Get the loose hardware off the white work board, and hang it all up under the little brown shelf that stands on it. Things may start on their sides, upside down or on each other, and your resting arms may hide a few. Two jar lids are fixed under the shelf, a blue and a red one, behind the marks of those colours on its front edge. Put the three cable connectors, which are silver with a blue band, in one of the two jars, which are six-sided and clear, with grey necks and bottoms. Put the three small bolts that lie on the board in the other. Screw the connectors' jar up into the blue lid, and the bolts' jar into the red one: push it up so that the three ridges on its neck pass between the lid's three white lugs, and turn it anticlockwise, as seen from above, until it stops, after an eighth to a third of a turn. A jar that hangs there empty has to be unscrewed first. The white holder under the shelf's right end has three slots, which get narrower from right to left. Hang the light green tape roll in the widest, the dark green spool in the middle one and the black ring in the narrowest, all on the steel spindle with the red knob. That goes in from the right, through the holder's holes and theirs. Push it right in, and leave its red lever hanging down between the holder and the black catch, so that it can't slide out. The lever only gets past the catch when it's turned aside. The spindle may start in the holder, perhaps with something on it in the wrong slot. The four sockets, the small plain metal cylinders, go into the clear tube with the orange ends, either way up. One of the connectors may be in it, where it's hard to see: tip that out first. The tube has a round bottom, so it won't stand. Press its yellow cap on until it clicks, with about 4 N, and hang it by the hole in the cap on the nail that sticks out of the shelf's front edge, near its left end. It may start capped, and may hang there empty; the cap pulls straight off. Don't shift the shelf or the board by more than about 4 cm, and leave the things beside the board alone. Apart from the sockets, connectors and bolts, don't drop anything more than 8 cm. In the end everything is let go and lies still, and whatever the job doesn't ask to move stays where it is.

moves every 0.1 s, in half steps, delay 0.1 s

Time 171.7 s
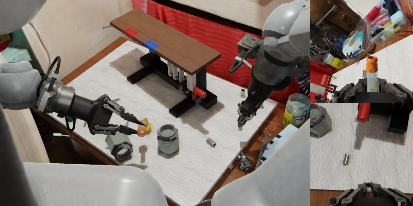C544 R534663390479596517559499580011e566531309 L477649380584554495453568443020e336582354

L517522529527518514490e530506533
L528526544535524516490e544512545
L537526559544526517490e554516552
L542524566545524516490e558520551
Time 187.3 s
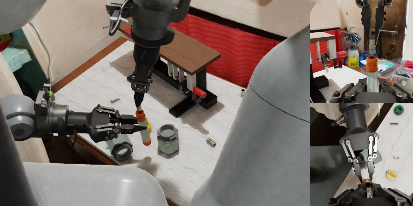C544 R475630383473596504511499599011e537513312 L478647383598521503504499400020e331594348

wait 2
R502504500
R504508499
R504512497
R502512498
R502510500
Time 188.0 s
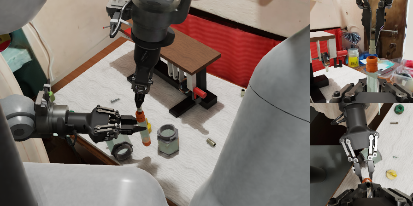C544 R475631383474596504511499599011e537513312 L478647383598521503504499400020e331594348

R502510500e490498504
R502510500e490498504
R502508500
R500508500
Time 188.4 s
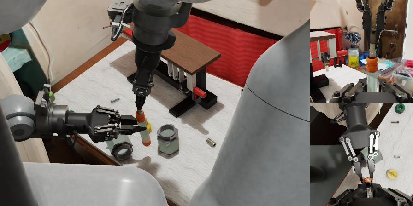C544 R475632383474596504511499599011e536513312 L478647383598521503504499400020e331595348

R500508500
R500510498
R500510498
R500510498
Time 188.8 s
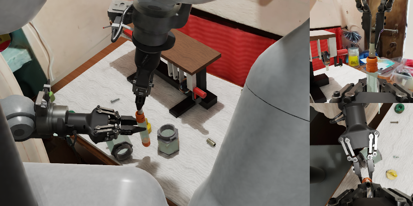C544 R475633383473596504511499599011e536513313 L478648383598521504504498400020e331595348

R500508498 L502496500
R500508498 L502494500
R500506498 L502494500
R500506498 L502494500
R500506498 L502494500
R500506498 L502494500
R500506498 L502494500
R500506498 L502496500
R500506498 L502496500
R500506498 L502496500
R502506498 L502496500
R502506498 L502496500
R500504498 L502496500
R500502498 L502496500
R498502498 L502496500
hold
R497504496
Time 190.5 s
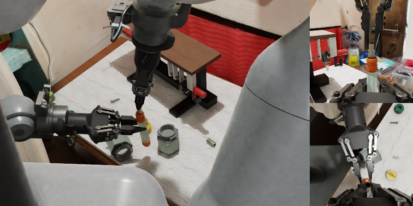C544 R475633383474596504511499599011e535513313 L479646383598519503504499400020e331595348

R498504498 L496514499
R498506498 L496516499
R498508498 L496512499
R500508498 L496508501
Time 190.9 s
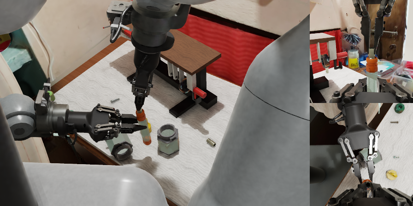C544 R475634383474596504511499599011e535513313 L479647383598520503504499400020e331594348

R500506500 L498506500
R500504500 L498504500
L498504500
L498504502
L498504502
L498504500
L498504500
L498504500
L498504500
L498504500
hold
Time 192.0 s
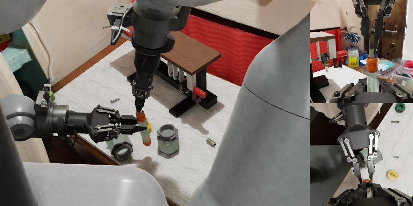C544 R475634383474596504511499599011e535513314 L478647383598521503504499400020e331594348

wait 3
R500500500500500498514
R500500500500500498513
R500498500500500500510
hold
R498480500
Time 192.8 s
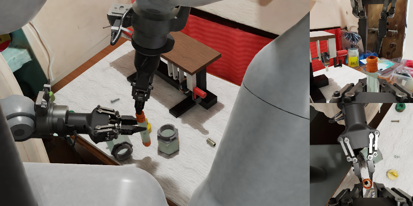C544 R475635383474596504511499599022e535513313 L478647383598521503504499400020e331595348

R498464500
R499470504
R499486504
R500496500
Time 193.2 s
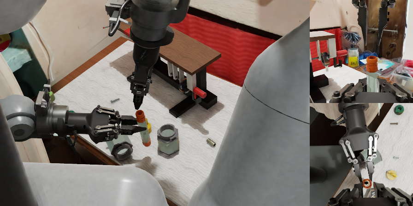C544 R475630383474596503512500599022e536512311 L478647383598521503504499400020e331595348

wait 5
R528510507500506500500
R555520513500514500500
R571526512500518500500
R548520506498512500500
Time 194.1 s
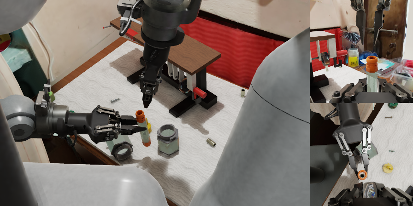C544 R483633385474596506519499598022e538513311 L478647383598521503504499400020e331595348

R548520508498512500500
R561524512500516500500e507500495
R571528512500518500500e507500493
R550520506500512498500
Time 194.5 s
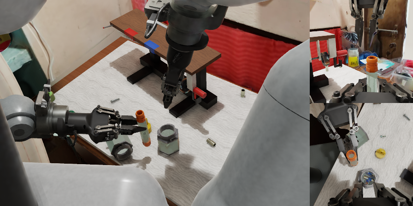C544 R494637387475596508528499596022e542514310 L478647383598521503504499400020e331595348

R548520508500512500500
R557524514500516500500
R570530516498518500500
R549522512498512500500
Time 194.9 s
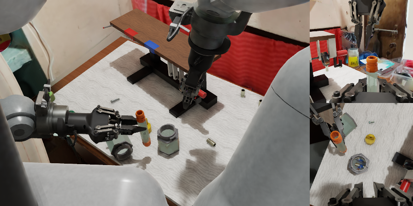C544 R503640389476596510536499593022e544515309 L478647383598521503504499400020e331595348

R546522518500514500500e500504512
R551526528500516500500e499506518
R564534531500518498500
R542524521500514500500
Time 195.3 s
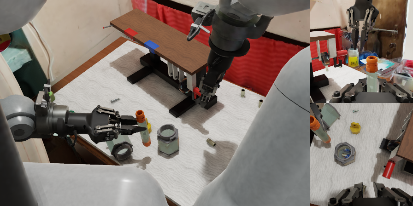C544 R515645395478597513546499589022e546518312 L478647383598521503504499400020e331595348

R537524526498514502500
R541528540498516500500
R553536548500518500500
R536528530500512500500
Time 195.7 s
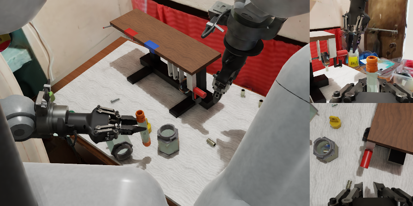C544 R523650402478596515555499584022e548521318 L478647383598521503504499400020e331595348

R532526533498514500500
R536530544500516500500
R544534553500516500500
R528526534498512500500
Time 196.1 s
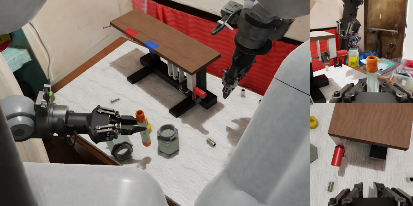C544 R530655411480596518563499578022e549525324 L478647383598521503504499400020e331595348

R529526536498512500500
R534530547500514500500
R539534552500516500500
R528526534500512500500
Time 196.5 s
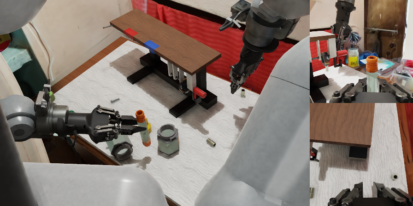C544 R536660419481596519570500571022e550531331 L478647383598521503504499400020e331595348

R523522528500510498500
R521520529500510500500e489516528
R519518527500508500500
R520518519498506498500
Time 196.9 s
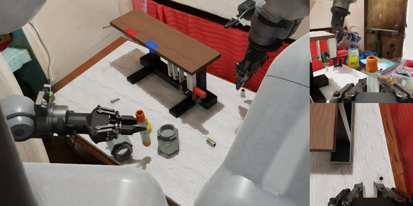C544 R541663425483596521575499566022e549535336 L478647383598521503504499400020e331595348

R515514516498506498500
R510512512
R506510511500502500500
R506510509500504500500
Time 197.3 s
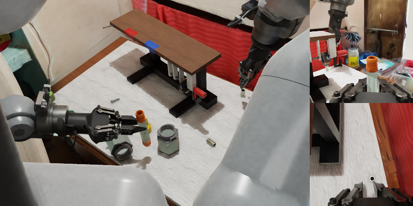C544 R544665428484597521577499564022e549537339 L478647383598521503504499400020e331595348

R506508509
R506508511
R504508510500502500500
R501506504
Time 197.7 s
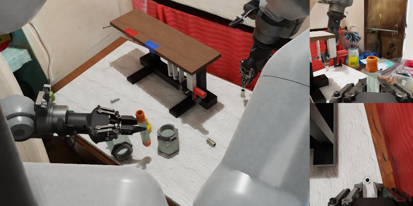C544 R545666430484596521578499563022e549538340 L478647383598521503504499400020e331595348

hold
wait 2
R498512502500500500506
R496522503500500500506
R494528503
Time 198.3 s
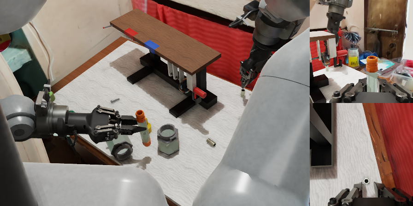C544 R545668430484597521578499562027e549540341 L478647383598521503504499400020e331595348

R494526503
R494526503
R494526503
R496516503
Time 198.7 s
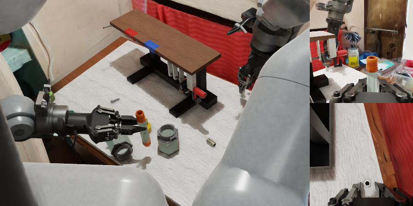C544 R544673431484597521578499562027e549542343 L478647383598521503504499400020e331595348

R498506500
R498500502500500500492
R498500500500500500492
R498500500500500500484
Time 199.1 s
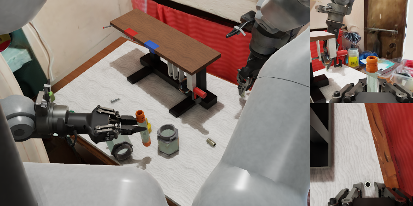C544 R544674431484597521578499562022e548543344 L478647383598521503504499400020e331595348

R500500500500500500486
R500500500500500500489
R500500500500500500495
R500500500
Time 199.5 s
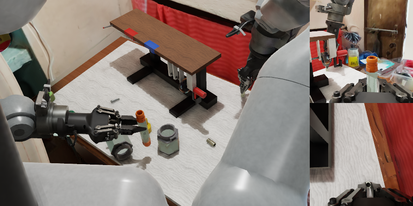C544 R544674431484597521578499562011e548543344 L478647383598521503504499400020e331595348

hold
R500466500
R500430500
R501442504
R503478504
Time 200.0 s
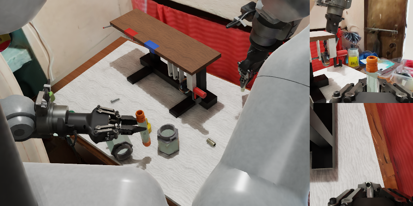C544 R543665432484596521578499562011e548540342 L478647383598521503504499400020e331595348

R503502495
R501502494
R501502496
R501502496
R504502497
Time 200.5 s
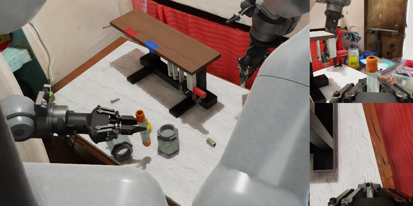C544 R543665431484596521578499562011e548539341 L478647383598521503504499400020e331595348

R504502497
hold
hold
R504502497
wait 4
R476472468500486502490
R453444437500470502490
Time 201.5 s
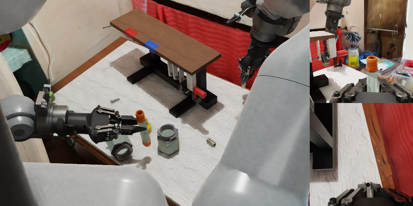C544 R542664428483597520576500565011e547536338 L478647383598521503504499400020e331595348

R441424429502466502490
R443422431502466500490
R439426427500464500490
R437428430502464500490
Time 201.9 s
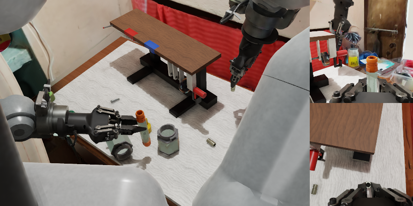C544 R530650413478596514556500583011e546526327 L478647383598521503504499400020e331595348

R439442444502470500490
R442456457502474500490
R443464461502476500490e498482466
R461474474500484500490e502490477
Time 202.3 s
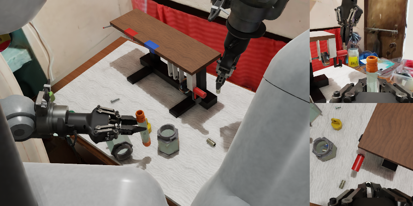C544 R520642403476597510539500592011e544519319 L478647383598521503504499400020e331595348

R456478479500484502490
R445480475502480500490
R431476467502476500490
R453482478500484500490
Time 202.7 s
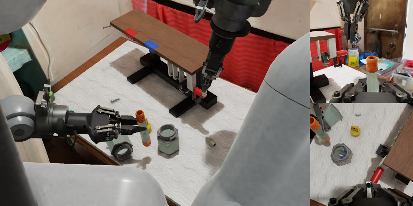C544 R509638397475596507526500596011e542517315 L478647383598521503504499400020e331595348

R454486482500484500490
R441488478502480500490
R428484472502476500490
R454488482500484500490
